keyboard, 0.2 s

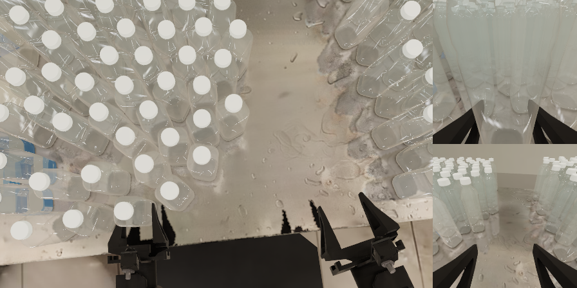R 198 687 14, -31 25 92, 95 0 32, 66. L -143 803 9, -8 9 99, 100 0 8, 52. Camera 872, 0 99 16, 100 0 0

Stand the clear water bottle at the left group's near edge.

L> r1 s5 z14
